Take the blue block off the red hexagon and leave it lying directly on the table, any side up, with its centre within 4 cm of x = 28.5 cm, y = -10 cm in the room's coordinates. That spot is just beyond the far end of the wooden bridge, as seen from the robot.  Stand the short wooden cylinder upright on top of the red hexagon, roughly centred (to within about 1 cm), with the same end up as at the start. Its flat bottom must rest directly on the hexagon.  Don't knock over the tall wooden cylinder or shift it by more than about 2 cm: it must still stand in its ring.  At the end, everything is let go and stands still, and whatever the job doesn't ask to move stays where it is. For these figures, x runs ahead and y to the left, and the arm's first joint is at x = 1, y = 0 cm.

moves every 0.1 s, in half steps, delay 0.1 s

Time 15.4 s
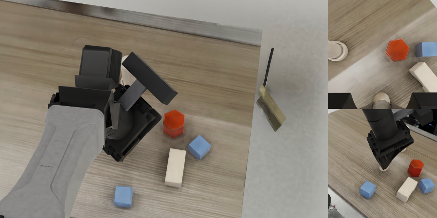C566 R482695320531591527568499427026

R498454504502500501500
R497474496499500502500
R499478502
R499478511
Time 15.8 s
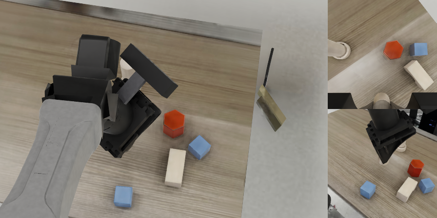C566 R482694318530592524568497427026

R500476513506500501500
R498478513506500501500
R500478513506500501500
R500480513506500501500
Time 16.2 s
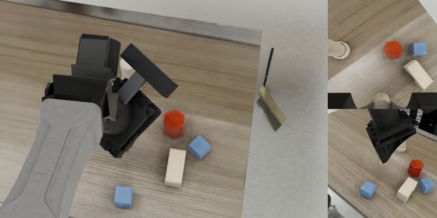C566 R482693318530592525568497427026

R499482511
R500490504
R499494502
R500496500
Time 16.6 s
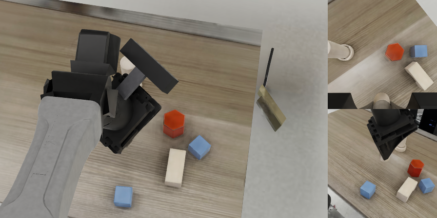C566 R482691319530592527568499427026

hold
hold
hold
hold
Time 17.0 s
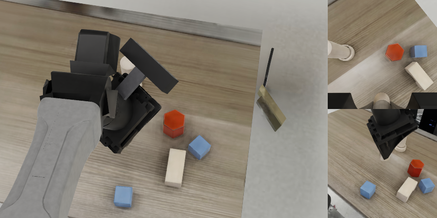C566 R482691319530592527568499427026

hold
R513500504
R526500510500502500500
R550502524
R565506536
R549512528
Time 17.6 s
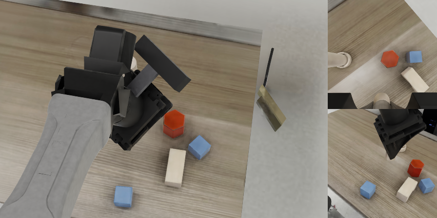C566 R491689323532591527565500424026

R542514523494494499500
R540512524496492500500
R541512526497494501500
R536512522497494501500
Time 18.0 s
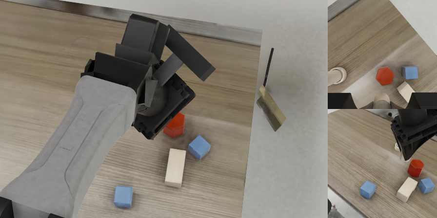C566 R498690326531591527566499425026

R528516520497494501500
R526516519497494501500
R520516514497496501500
R514520511
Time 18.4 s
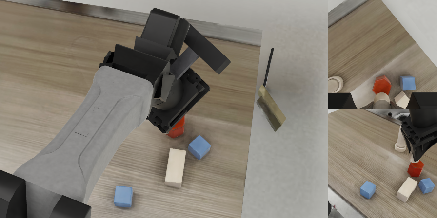C566 R502690328531591527567499425026

R510524511
R511528510497496501500
R508528506495496502500
R505528504
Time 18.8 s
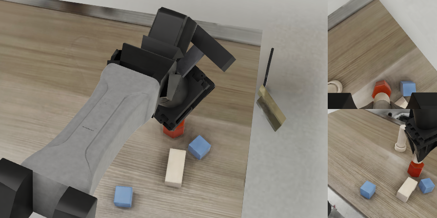C566 R503692329531591528567500426026

R502530505497498501500
R502524505
R500524500
R497526492494500504500
